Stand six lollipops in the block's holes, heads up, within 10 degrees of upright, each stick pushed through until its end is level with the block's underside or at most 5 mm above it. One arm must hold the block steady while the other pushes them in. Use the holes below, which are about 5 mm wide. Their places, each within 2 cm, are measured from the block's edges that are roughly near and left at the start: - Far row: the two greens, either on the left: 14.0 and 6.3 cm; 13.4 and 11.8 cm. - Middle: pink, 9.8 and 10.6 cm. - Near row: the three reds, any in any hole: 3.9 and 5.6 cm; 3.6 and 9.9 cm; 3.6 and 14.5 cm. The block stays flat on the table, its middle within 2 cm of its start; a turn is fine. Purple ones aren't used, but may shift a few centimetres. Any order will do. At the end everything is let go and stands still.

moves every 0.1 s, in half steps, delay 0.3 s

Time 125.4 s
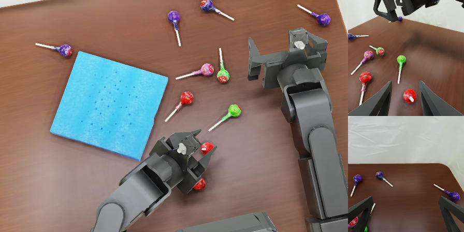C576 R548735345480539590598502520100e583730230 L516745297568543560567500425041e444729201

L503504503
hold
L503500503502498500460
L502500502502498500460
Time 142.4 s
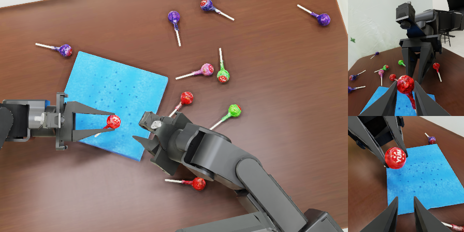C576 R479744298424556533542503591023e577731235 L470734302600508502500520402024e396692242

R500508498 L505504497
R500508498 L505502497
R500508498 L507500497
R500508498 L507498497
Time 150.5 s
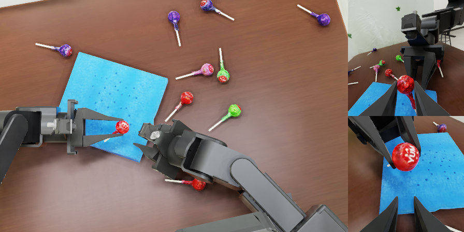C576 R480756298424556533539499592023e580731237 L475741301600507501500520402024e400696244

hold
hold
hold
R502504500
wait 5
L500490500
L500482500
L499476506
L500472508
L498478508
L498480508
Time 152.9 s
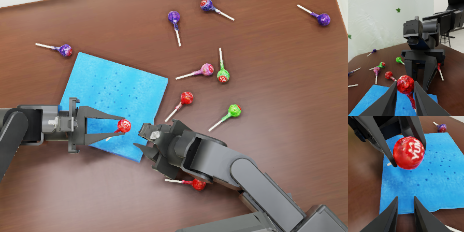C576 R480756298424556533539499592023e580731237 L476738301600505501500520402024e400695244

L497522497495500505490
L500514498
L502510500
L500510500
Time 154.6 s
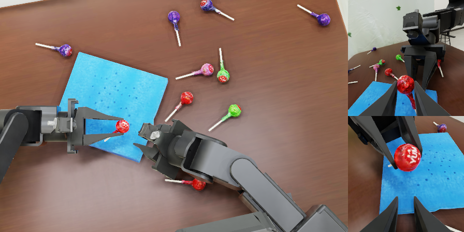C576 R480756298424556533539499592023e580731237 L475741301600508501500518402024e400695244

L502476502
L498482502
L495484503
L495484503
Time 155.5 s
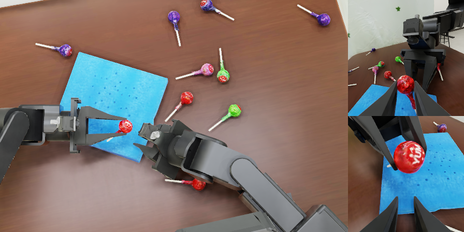C576 R480756298424556533539499592023e580731237 L476739301600508501499518402024e400695244

L500510500
L500518500
L500524498
L498526498
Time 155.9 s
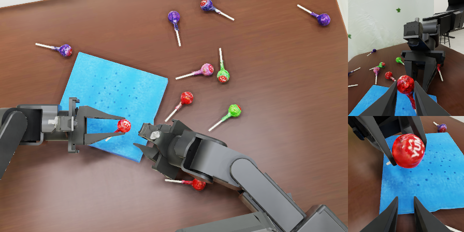C576 R480756298424556533539499592023e580731237 L476738301600506501500519402024e399695244

L500522498
L505516497
L507514497
L507512497
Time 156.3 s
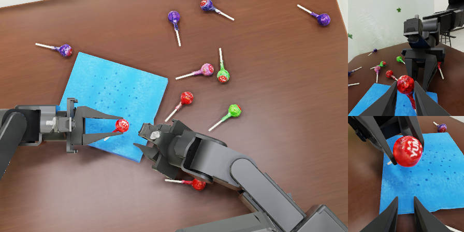C576 R480756298424556533539499592023e580731237 L474740301600507502500519402024e399695244

L507512497
L507512497
L504508499
L500506498
L500504498
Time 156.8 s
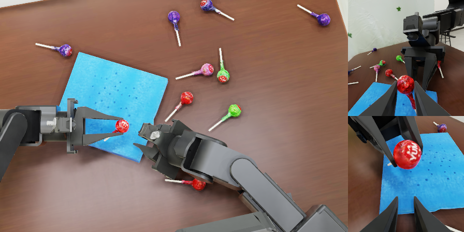C576 R480756298424556533539499592023e580731237 L475740301600507501500519402024e400695244

R502504500 L500502500
hold
hold
hold
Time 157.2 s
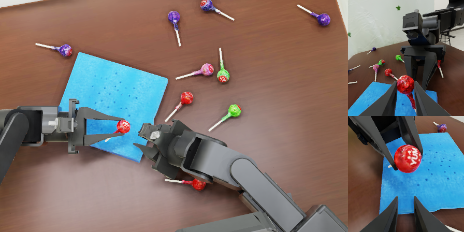C576 R480756298424556533539499592023e580731237 L475741301600507501500519402024e400696245

hold
L502502500
L502504498
L502508498
L500512500
L500516500
L500518500
L500514500
L498514498
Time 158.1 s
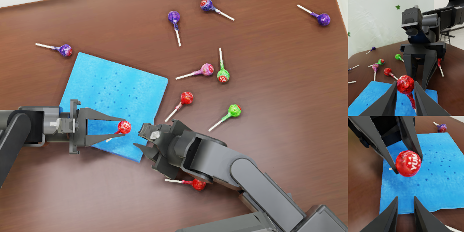C576 R480756298424556533539499592023e580731237 L475743301600507501500519402024e401696245

L498516498
L498518498
L497516497
L497514497
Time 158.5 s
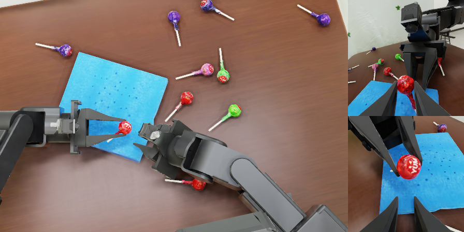C576 R480756298424556533539499592023e580731237 L476744302600506501500520402024e402697246

L495514497
L495514497
L495514497
L494512499
L494510501
L492508500
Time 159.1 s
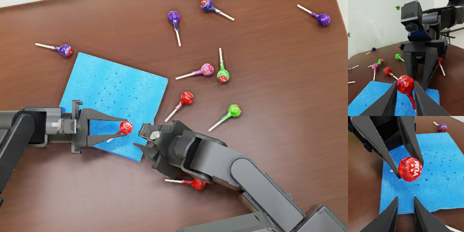C576 R480756298424556533539499592023e580731237 L476744302600506501500520402024e402697246

L492508500
L492508500
L494506501
L496506501
L496506499
L496504499
L496504501
L496504501
L496504499
L496504499
L496502499
L496502499
L496502499
L496502499
L494500501499500504490
L491496502498500508490
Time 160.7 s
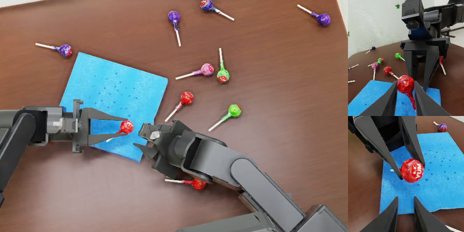C576 R480756298424556533539499592023e580731237 L476745302600506501500520402024e402697247

L482494508495500522490
L473492513495498532490
L457492521495498540490
L451492528493500541490
L456496535494500538490
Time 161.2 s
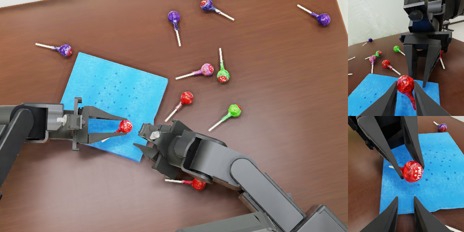C576 R480756298424556533539499592023e580731237 L473748303597525500497514401024e401694248

L458498542493498531490
L474500533493498521490
L489500530497496514490
L509500516499500506490
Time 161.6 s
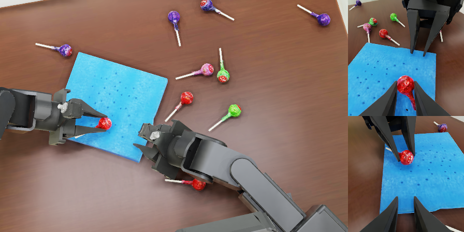C576 R480756298424556533539499592023e580731237 L461754306583556497494503400024e399690250

L510498512
L509496508500500498514
L509496506500500498513
L511496504500500498511
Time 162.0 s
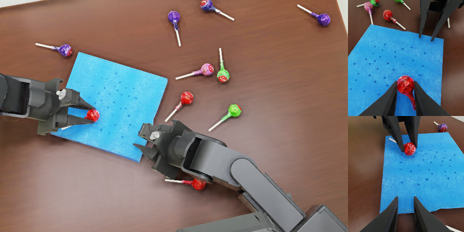C576 R480756298424556533539499592023e580731237 L458754310578562496496500400024e399688254

L518486504
L519484506503502495500
L519484506503502495500
L518486504503502495500
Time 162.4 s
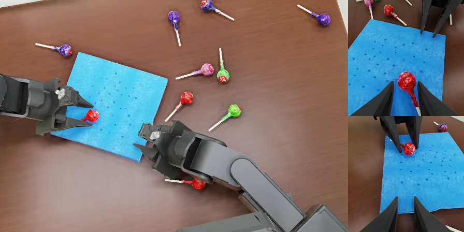C576 R480756298424556533539499592023e580731237 L457756310577564497497499400035e400688254

L516480503503502495500
L514474503
L505476503502500498506e489482502
L500476502502500498506e487478503
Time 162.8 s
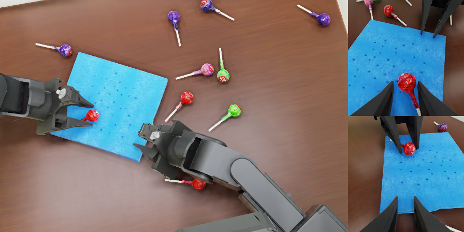C576 R480756298424556533539499592023e580731237 L458755311578563497496499400035e400688254

L487480493498502510500
L477470501499496516500
L487456505497488532500
L491448502492480547500
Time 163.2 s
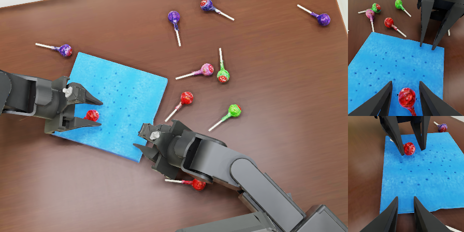C576 R480756298424556533539499592023e580731237 L461752309578563495496497400040e399687254

L488458497494480554500e467440503
L489466483490482555500e473436513
L499468485493480552500
L512480490496478548500
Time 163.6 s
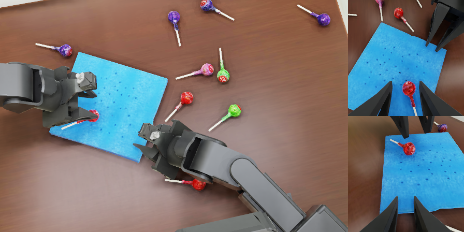C576 R480756298424556533539499592023e580731237 L459745312554584501515492401040e396683253

L518500483495480540500
L520510492499484533500
L518512494502492521500
L514510493500498508500
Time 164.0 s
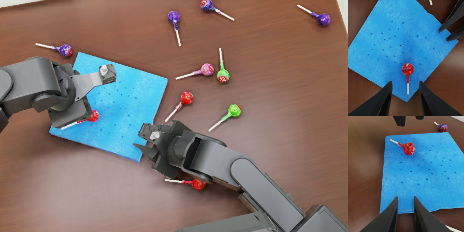C576 R480756298424556533539499592023e580731237 L456742311518598503538495408040e395678256

L501508494e498484510
L501508494e496482509
L495498497
L495490505
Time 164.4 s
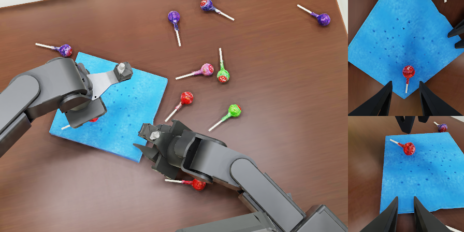C576 R480756298424556533539499592023e580731237 L459745311509600504544499410040e397679259

L495492503
R502502502 L498494502
R502502502 L498494502
R502504500 L498496502
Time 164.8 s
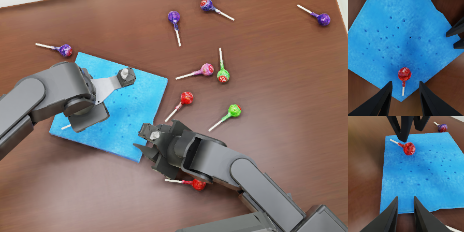C576 R480756298424556533539499592023e580731237 L459745310507600503542499409040e397678260

R502502500 L496498501
L496498499
hold
hold
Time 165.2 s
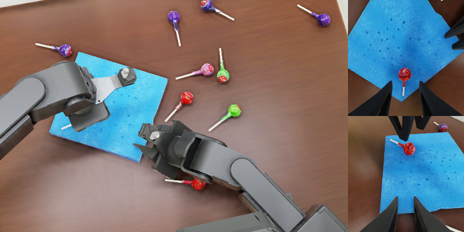C576 R480756298424556533539499592023e580731237 L460745310508600503542500409040e397678260

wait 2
L498510500500504500500
R502504500 L496520501502506500500
L489538502500510502500
L484554499497514503500e510500512
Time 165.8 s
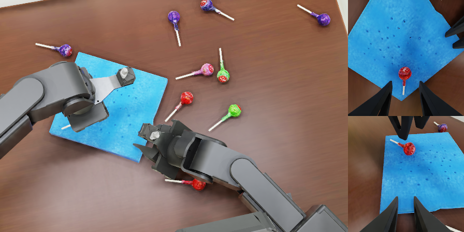C576 R480756298424556533539499592023e580731237 L460744310509600503541499409040e397678260

R502502502 L484556499497510505500e511502515
R502502500 L489544502499508506500
R502502502 L499528506
R502504500 L502520502
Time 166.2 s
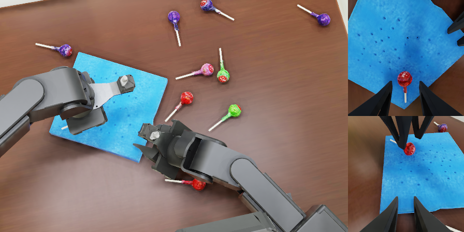C576 R480756298424556533539499592023e580731237 L458752309509600503533500406040e397678260

R502502500 L502516500
R502502500 L500514498
L502512498498502502460
L502512498498502502460
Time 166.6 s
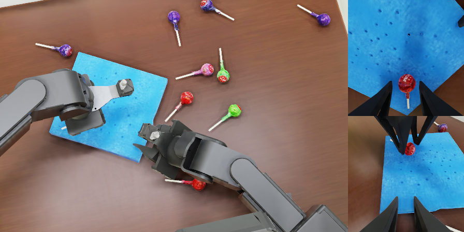C576 R480756298424556533539499592023e580731237 L457754310509600504532501405040e398678261

R502504502 L502512498498500502476
R502502500 L502512498500500502477
R502502500 L500508500500500502477
L498506498
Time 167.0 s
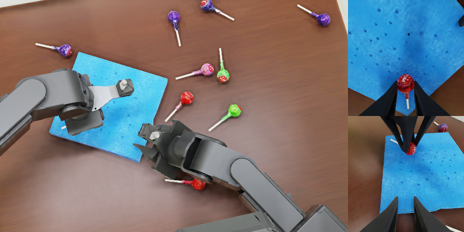C576 R480756298424556533539499592023e580731237 L458754310509600503531500405024e398678261

L498506498
L498506498
L498506500
L498506500
L498506498
L498506498
L498506498
L498506498
L497506497
L498506498
L498506498
L498506498
L497506497498500502514
L498506498498500502510
L498506498500500500508
R502502502 L502496500
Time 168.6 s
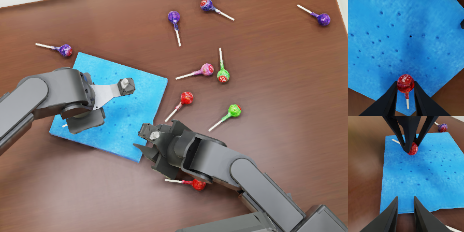C576 R480756298424556533539499592023e580731237 L458754311508600504530501405024e399678262

L500494498
R502502500 L501496496
R502502500 L503498503
L508498510
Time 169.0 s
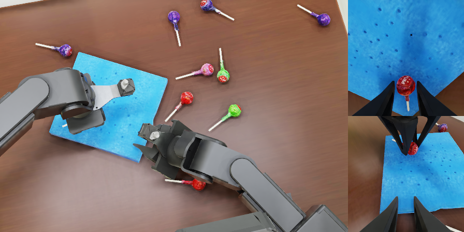C576 R480756298424556533539499592023e580731237 L457756311507600503531501405032e399678262

L502496511
R502502502 L502496511
R502502502 L500496510
L500496510
L500496508
L500496508
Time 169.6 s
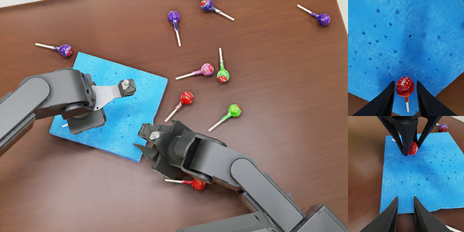C576 R480756298424556533539499592023e580731237 L458756311508600503530500405032e400679263

R502504502 L501496506
R502502500 L499498504
R502504500
R502502502
R502502502
R502502502
R502502500
R502502500 L500500500500500500468
R502502502 L500500502500500500468
R502502500 L500500500500500500477
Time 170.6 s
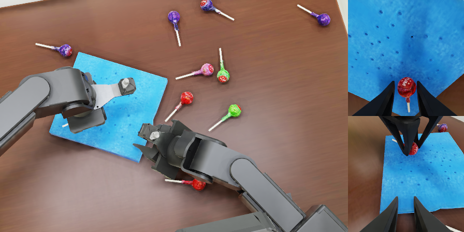C576 R480756298424556533539499592023e580731237 L458756311508600503530501405032e400679263

R504502501 L500500500500500500477
R502502502 L500500500500500500477
R502502502
R502502502
hold
R502502502
R502502500
R502502502
R502502500
R502502502
R502502502
R502502502
R502502500
R502502500
R502502500
R502502502 L500484500
R502502500 L500468500498500498490
R503502503 L505430497501504476490
R503502503 L506396499505508456490
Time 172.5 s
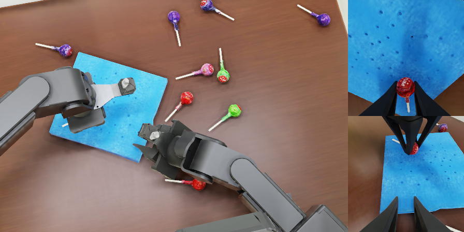C576 R480756298424556533539499592023e580731237 L458755311508600502531500405024e399678262

R503504503 L485406501509508449490
R503502503 L488434499508510444490
R503502503 L493456492506510442490
R502504502 L486468499506506442490
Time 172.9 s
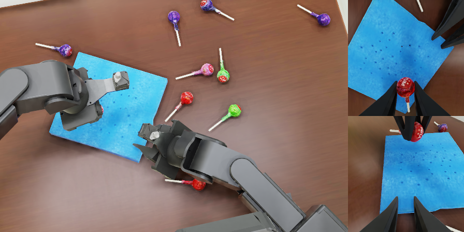C576 R480756298424556533539499592023e580731237 L461740310537593502523493403024e394674258

R503502503 L477484491508506444490
R502504500 L482490490508504442490e506560454
R502502502 L492486490509504439490e518576455
R502502502 L501488494514504437490
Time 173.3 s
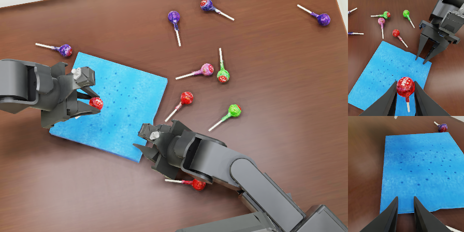C576 R480756298424556533539499592023e580731237 L463730309575566501507494400024e391676250

R502502502 L514492493515504440490
R502502500 L512498490514500444490
R503502503 L505520487508502465490e501498506
R502502502 L501550484503504484490e502494517
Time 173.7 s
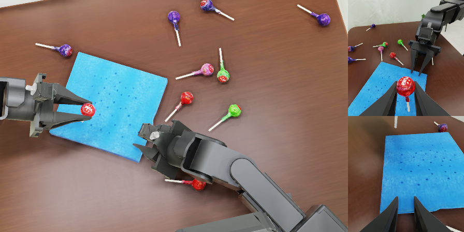C576 R480756298424556533539499592023e580731237 L462727306596527501500503400024e394687244

R502502502 L495550487
R502502500 L491530502
R502502502 L500518502
R502502500 L504514501
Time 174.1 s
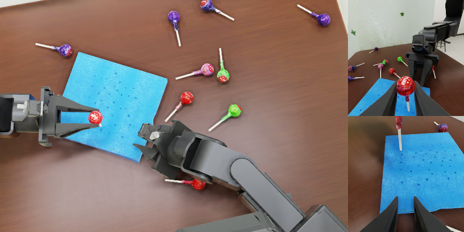C576 R480756298424556533539499592023e580731237 L463733304600506501500508400024e396691244

R503502503 L500510500
R503502503 L498508500
R502502502 L500504500
R502502502
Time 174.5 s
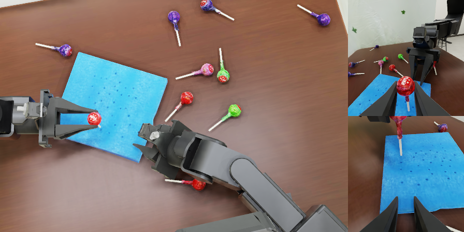C576 R480756298424556533539499592023e580731237 L463736304600506501501508400024e397691245

R503502503
R503502503
R503504503
R503504503
R503502503
R503504503
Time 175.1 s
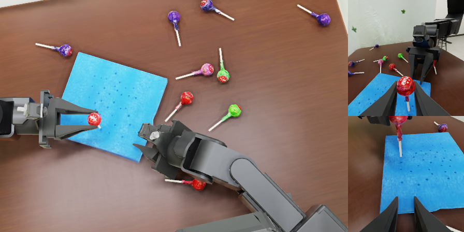C576 R480756298424556533539499592023e580731237 L463736304600507501500507400024e397691245

R503504503
R502502500
R503502503
R502502502
R503502503
R503502503 L500506500
R503502503 L500514500
R503502503 L500516500
R503504503 L498516500
R503502503 L496516499
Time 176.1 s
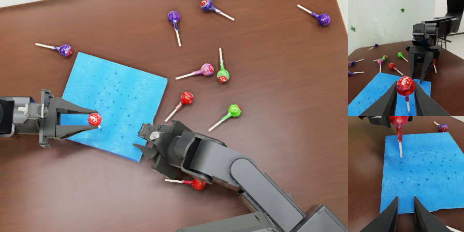C576 R480756298424556533539499592023e580731237 L463737304600507500500508400024e398691246

R503504503 L496518499
R503502503 L498512498
R503502503 L498504500
R503504503
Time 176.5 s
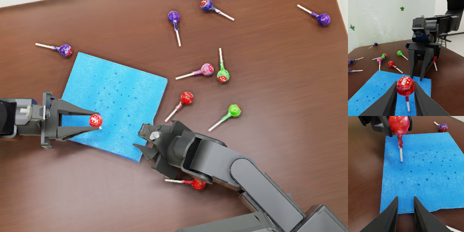C576 R480756298424556533539499592023e580731237 L463740304600507500500508400024e398692246

R503504503
R503504503
R503502503
R504504501
R503504503
R503504503
R503502503
R503504503
R503504503
R503504503
R503502503 L500504498
R503504503 L500506498
R503504503 L500508500
R503504503 L500512500
R503502503 L502520498
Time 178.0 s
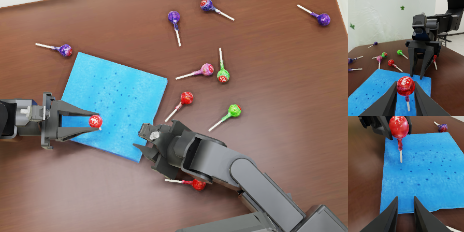C576 R480756298424556533539499592023e580731237 L463741304600507501500508400024e399692247

R503504503 L502524498
R503502503 L504528499
R503502503 L502532498497500505490
R503502503 L500532498496500507490
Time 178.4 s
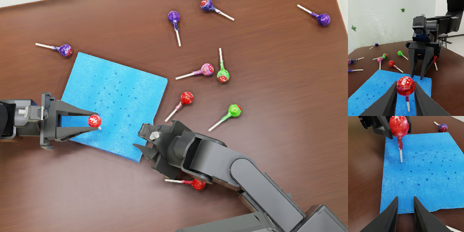C576 R480756298424556533539499592023e580731237 L463741304600504501501509400024e399693247

R503502503 L497532497498500508490
R502502502 L492528498498498508490
R503502503 L492528498498498510490
R503502503 L492528498498498510490
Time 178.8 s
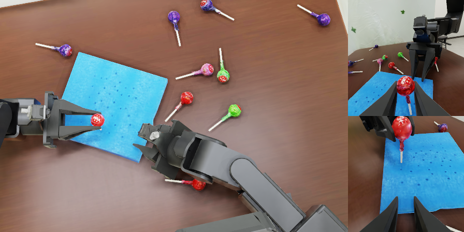C576 R480756298424556533539499592023e580731237 L464741305600502500500509400024e400693248

R504504501 L490522498496498507490
R504504501 L495510497
R504504501 L497508497
R503504503 L497508497
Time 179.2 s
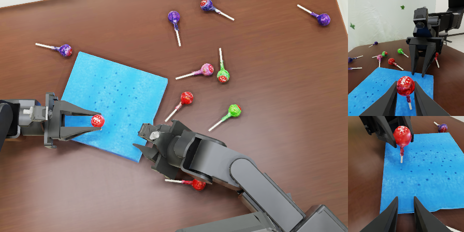C576 R480756298424556533539499592023e580731237 L463744305600506501500509400023e401693249

R504504501 L497506497
R504504501 L498506498
R504502501 L500506498
R503502503 L498504498
R504502501 L498504498
R504504501
R503502503
R504502501
R504502501
R504502501
R503502503 L500500498500500500516
R504504501 L500500498500500500516
R504502501 L500500498500500500514
R504502501 L503488503
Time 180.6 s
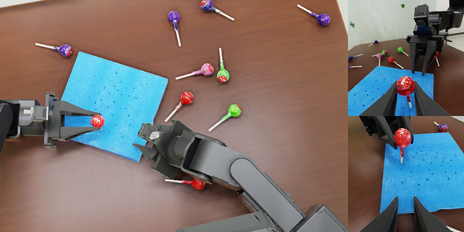C576 R480756298424556533539499592023e580731237 L463745305600507501500508400024e401694249

R504502501 L503486505
R503502503 L503486505
R503502503 L502490502
R503502503 L499476504
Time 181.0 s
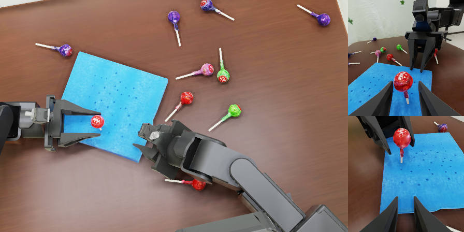C576 R480756298424556533539499592023e580731237 L463747304600509501500507400037e400693248

R503502503 L495460505
R504502501 L513434523501500506500
R504502501 L538412541499500512500
R504502501 L577422560502502517500
R503502503 L601448571503502525500
R504504501 L622472569500500527500
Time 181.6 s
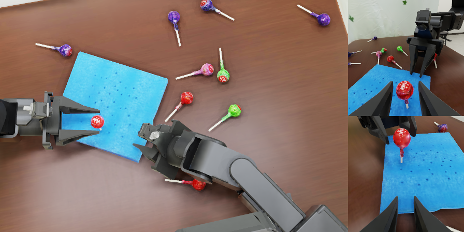C576 R480756298424556533539499592023e580731237 L465738306599515502501501400037e401694248

R503502503 L615490566497498532500e553500575
R503502503 L596508560493496541500e539470584
R504504501 L580526548490498557500
R504502501 L585524543489494553500
